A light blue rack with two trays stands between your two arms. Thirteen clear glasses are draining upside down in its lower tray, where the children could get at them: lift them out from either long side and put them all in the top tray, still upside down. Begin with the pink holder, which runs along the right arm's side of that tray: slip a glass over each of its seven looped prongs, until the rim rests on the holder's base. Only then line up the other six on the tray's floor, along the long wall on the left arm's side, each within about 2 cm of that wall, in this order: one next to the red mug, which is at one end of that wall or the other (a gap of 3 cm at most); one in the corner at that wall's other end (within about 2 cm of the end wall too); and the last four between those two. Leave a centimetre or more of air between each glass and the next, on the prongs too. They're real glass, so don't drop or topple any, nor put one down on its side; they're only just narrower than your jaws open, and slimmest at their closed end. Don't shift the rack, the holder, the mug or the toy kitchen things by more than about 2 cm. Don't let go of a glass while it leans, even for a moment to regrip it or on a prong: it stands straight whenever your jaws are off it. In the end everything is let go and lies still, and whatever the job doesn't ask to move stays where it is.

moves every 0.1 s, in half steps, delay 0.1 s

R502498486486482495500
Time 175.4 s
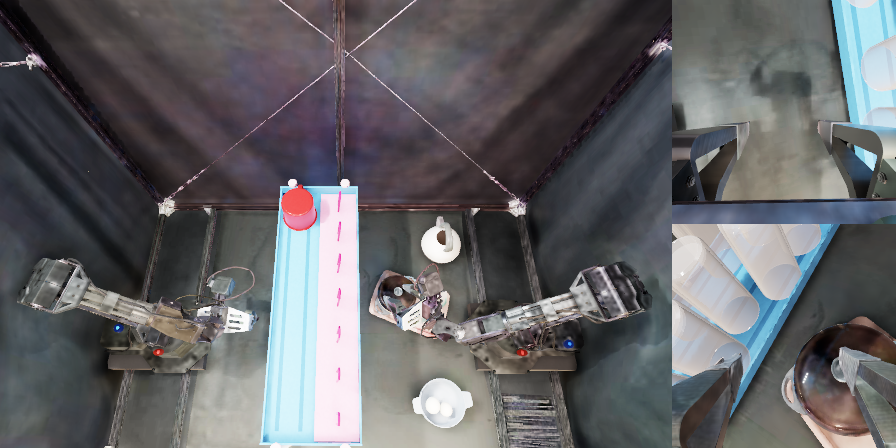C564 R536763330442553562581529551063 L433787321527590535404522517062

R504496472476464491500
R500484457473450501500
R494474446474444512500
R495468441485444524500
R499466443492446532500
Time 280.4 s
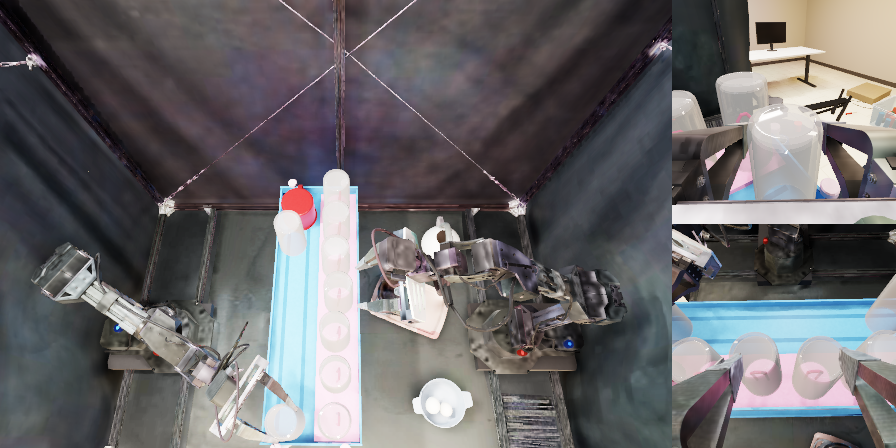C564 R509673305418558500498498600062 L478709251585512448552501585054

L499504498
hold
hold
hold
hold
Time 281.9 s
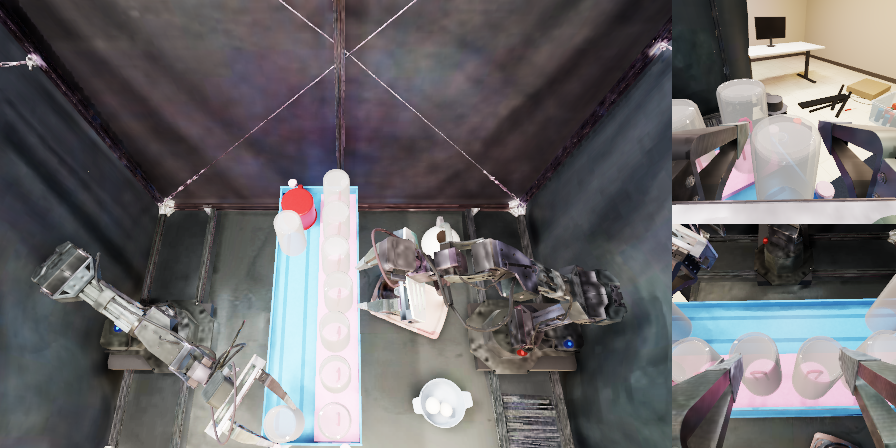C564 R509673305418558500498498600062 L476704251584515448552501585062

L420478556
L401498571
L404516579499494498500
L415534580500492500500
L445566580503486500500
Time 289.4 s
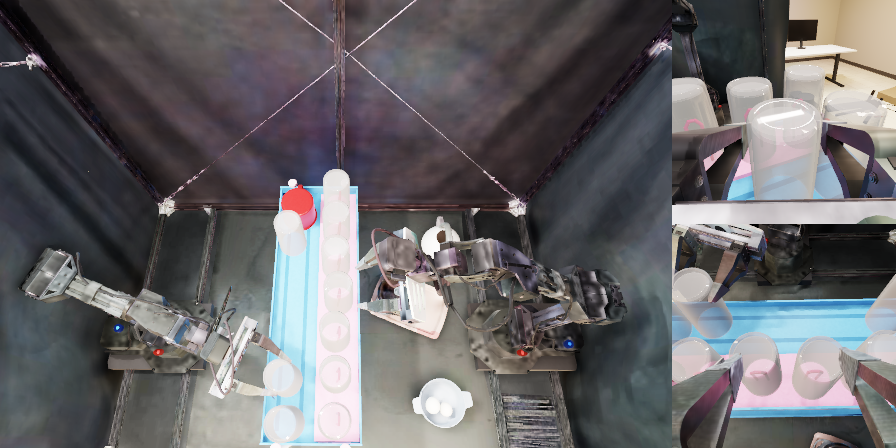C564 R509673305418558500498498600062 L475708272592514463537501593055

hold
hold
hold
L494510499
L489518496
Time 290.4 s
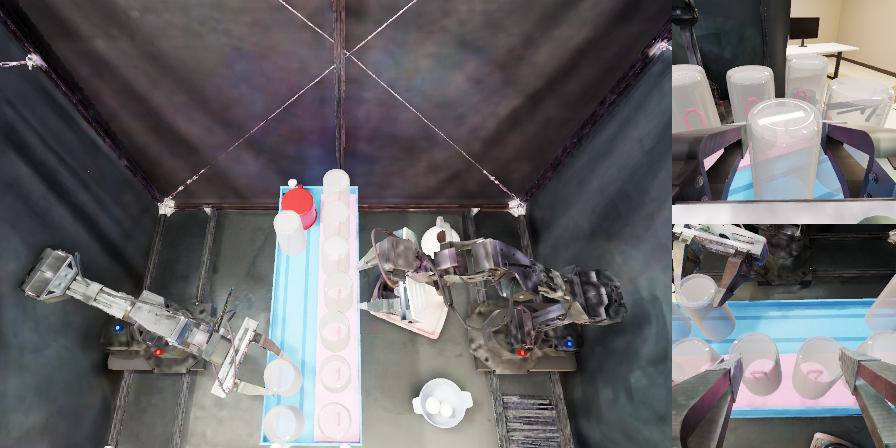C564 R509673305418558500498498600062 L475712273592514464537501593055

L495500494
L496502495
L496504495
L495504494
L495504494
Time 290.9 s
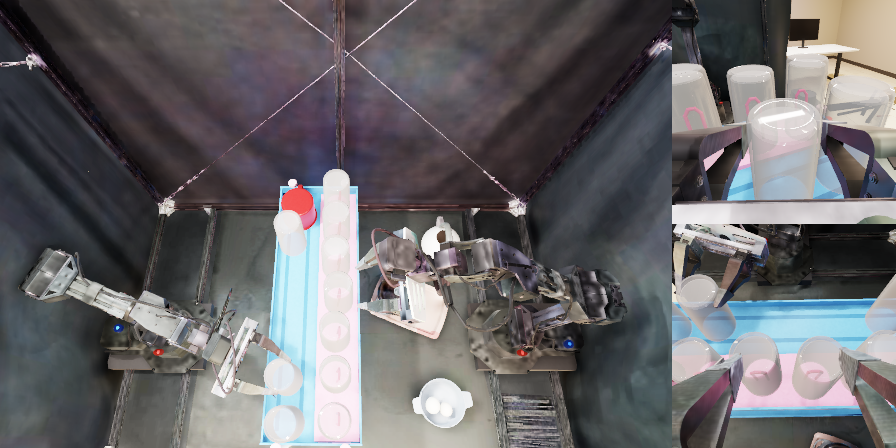C564 R509673305418558500498498600062 L475712273592513464537501593055

L495504494
L495504494
L495502494
L495504494
L498504494
L498504497
hold
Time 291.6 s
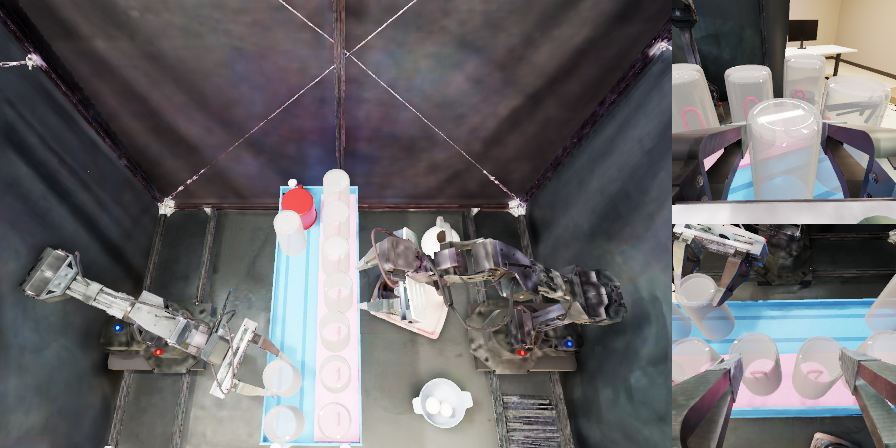C564 R509673305418558500498498600062 L474712272592513463537501593055

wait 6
L500502500498500501514
L500500500498500501509
L502502499500500500507
hold
L502476503
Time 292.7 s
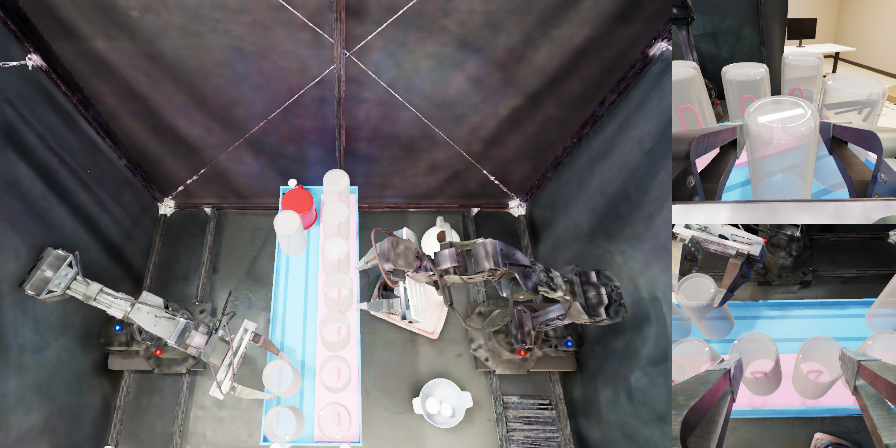C564 R509673305418558500498498600062 L474713271592514462538501593062

L501454504
L492440506
L483436511
L452454526
L424474538
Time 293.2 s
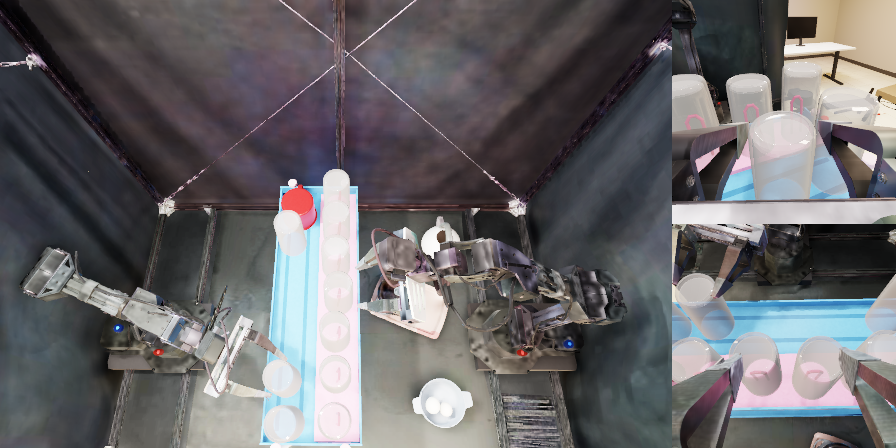C564 R509673305418558500498498600062 L471706273592514462538501593062

L411510558499494498500
L414540571500488500500
L445578590501476502500
L473600599501466502500
L494618610500458500500
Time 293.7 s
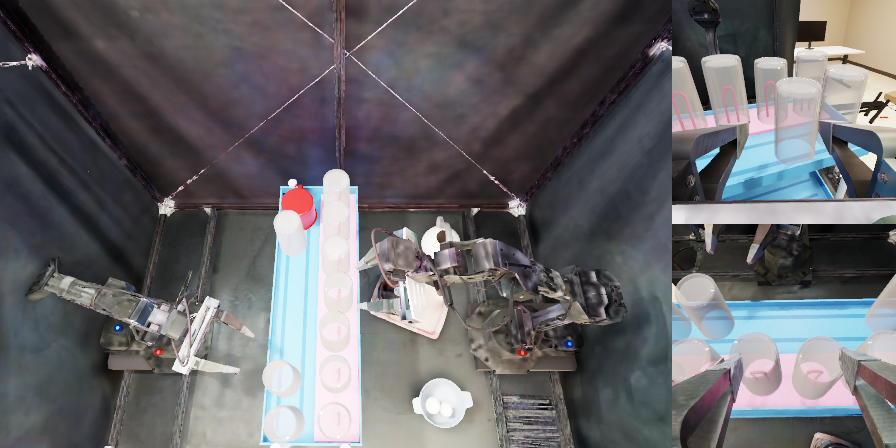C564 R509673305418558500498498600062 L455713286595513470530502595062

L502624614500454500500
L504626618502452499500
L504626618502450499500
L509624614500452497500
L514624610500456500500
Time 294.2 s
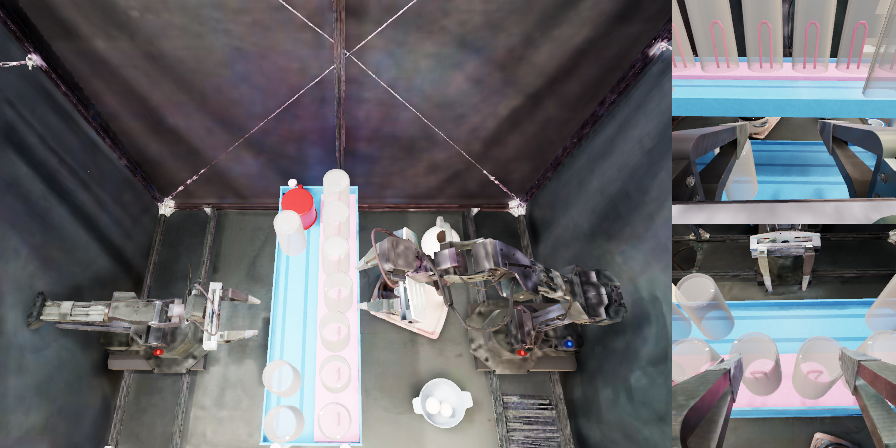C564 R509673305418558500498498600062 L455743314599512508492502600062

L526610591501466502500
L536594570501476502500
L539564541501488502500
L532542526500494500500
L521520514
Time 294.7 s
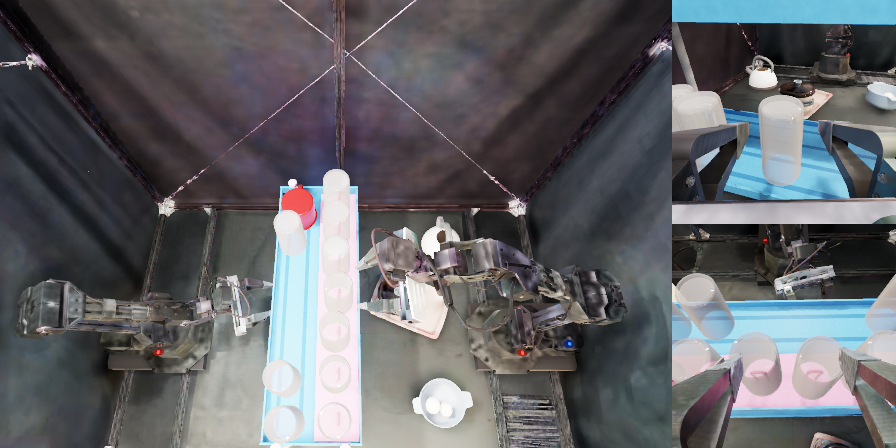C564 R509673305418558500498498600062 L461763327596515524475502597062

L513502510
L505494506
L505492506
L505492506
L505492506
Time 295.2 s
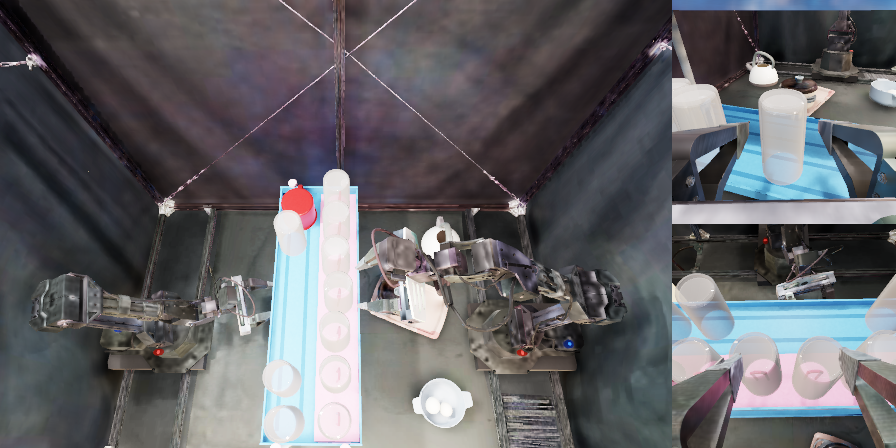C564 R509673305418558500498498600062 L463764328596514525475502597062

L502494506
L501496504
L501496502
hold
hold
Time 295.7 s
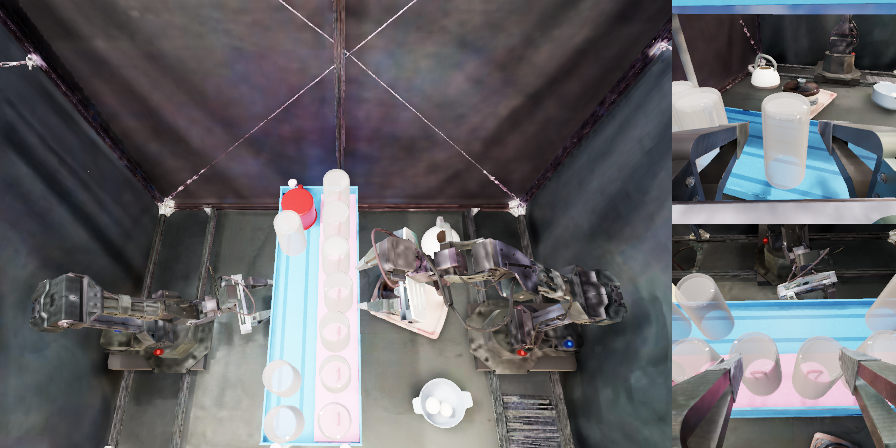C564 R509673305418558500498498600062 L463763329596513526474502596062

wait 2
L520504500
L539510505
L560512509502502499500
L571510514
L565508513
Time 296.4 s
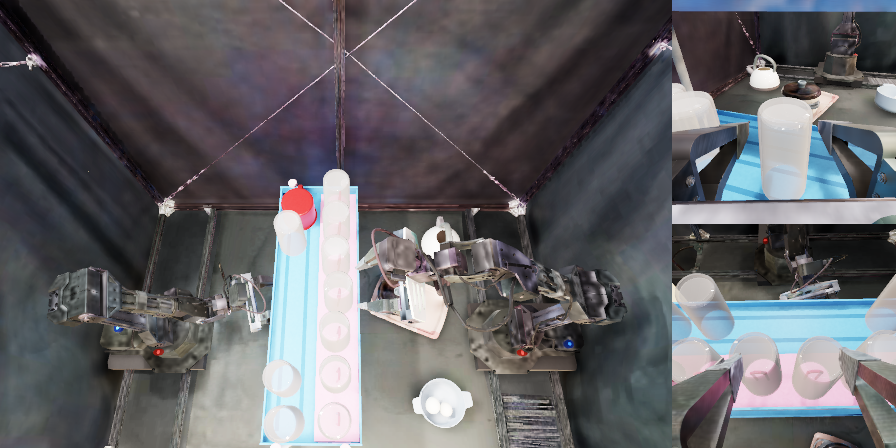C564 R509673305418558500498498600062 L472764331596513526474502597062

L556508510
L535518506
L517526502
L504518499
L502506499
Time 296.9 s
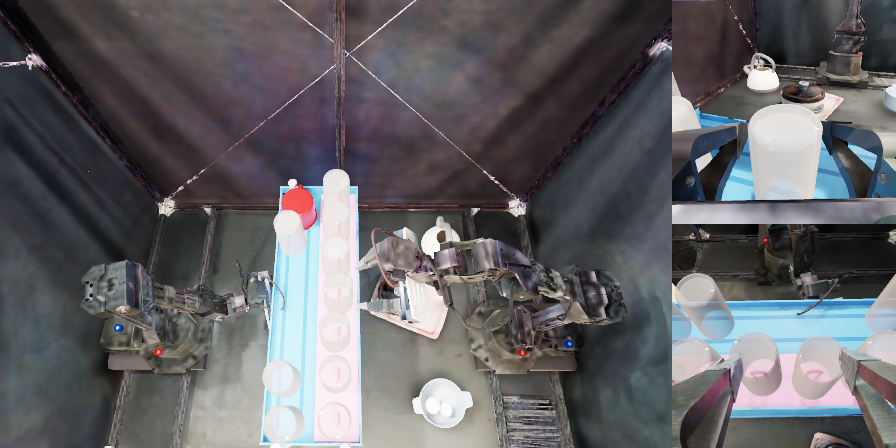C564 R509673305418558500498498600062 L479768332596513525474502597062

L500500497502502499479
L499500498502502499479
L499500498500500500488
L498500501500500500488
L496482501501500502488
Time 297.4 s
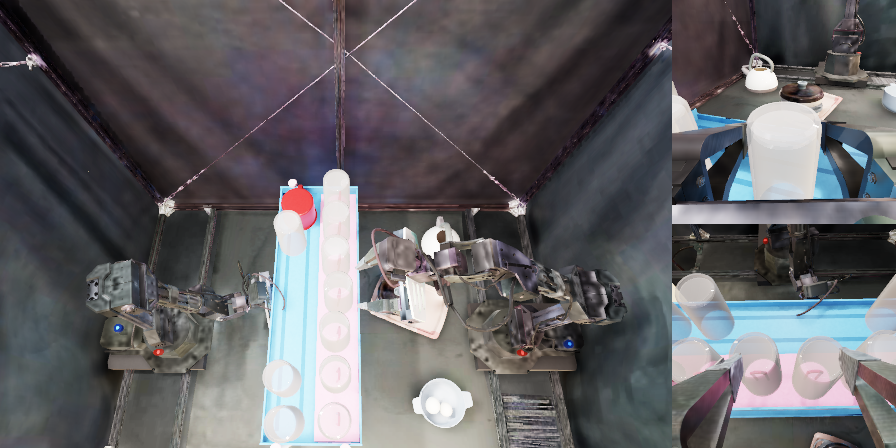C564 R509673305418558500498498600062 L480768332596512525475502597054

L492466499
L486444501500498500490
L481430505
L452444509500494500490
L424460513500492500490
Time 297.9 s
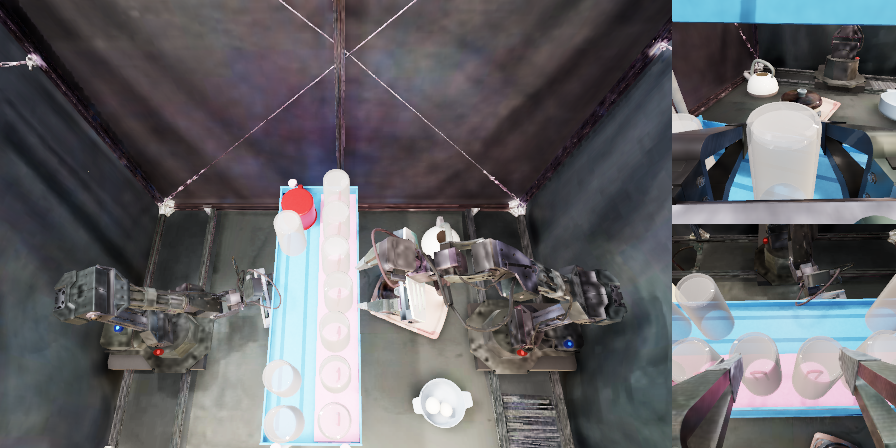C564 R509673305418558500498498600062 L477760332596514525474502597054

L386474519500484500490
L361480523501478502490
L373468519501478502490
L392460517500480503490
L429430509500488503490
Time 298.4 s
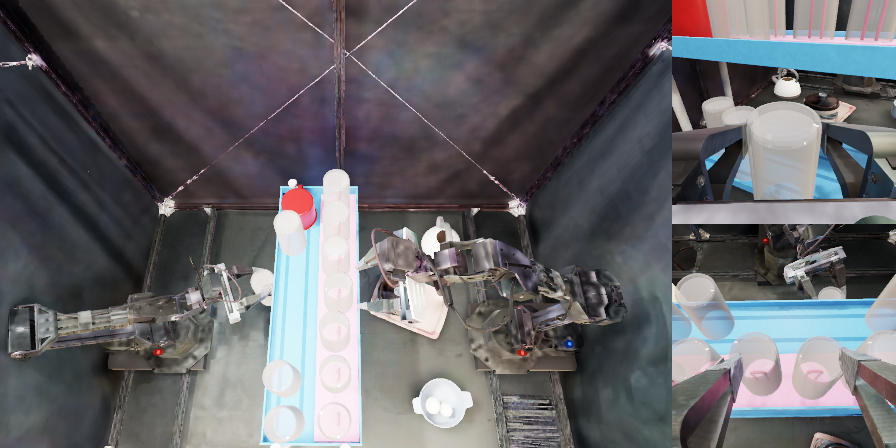C564 R509673305418558500498498600062 L451749336592512538461501592054

L455404504500492503490
L481364502
L493340498500502500490
L499332496
L504332495500506500490
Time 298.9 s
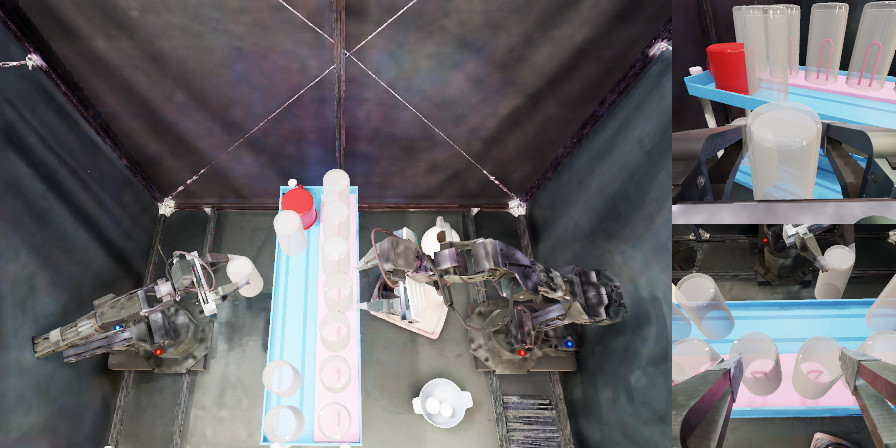C564 R509673305418558500498498600062 L445722336590513540459502591054

L522356496500508500490
L539378498500510500490
L574416498500512500490
L602442498500514500490
L622470498500516500490
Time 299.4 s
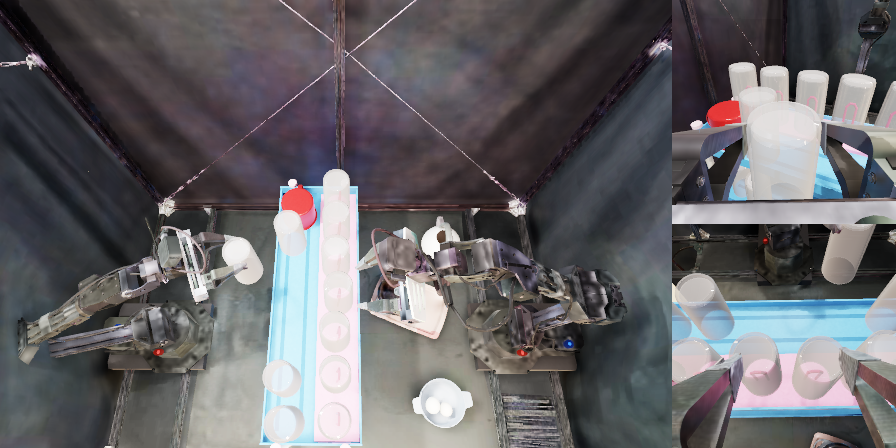C564 R509673305418558500498498600062 L455699336593514534466502594054

L628484500502514499490
L607496501502510499490
L583496497502508496490
L549508498502504496490
L527520499
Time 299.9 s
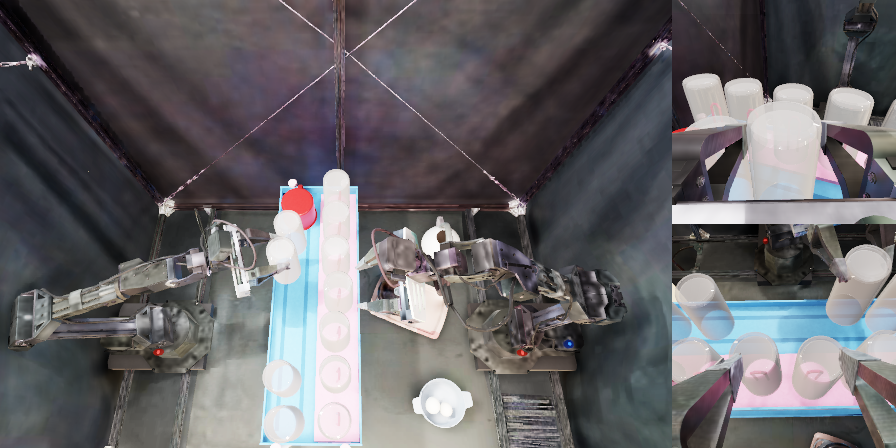C564 R509673305418558500498498600062 L475701336595515527472502596054

L511528501
L506538501
L504526499
L504512502
L502504503
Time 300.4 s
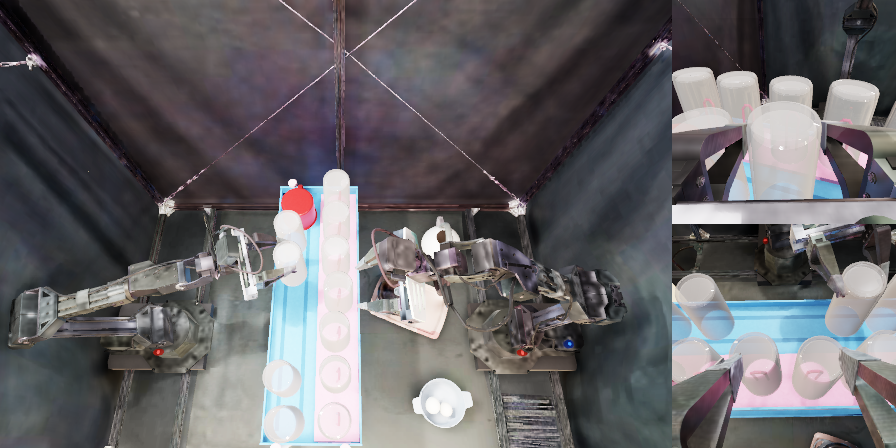C564 R509673305418558500498498600062 L477705335595514527473502596054

L502504503
L502504503
L501502504
hold
hold
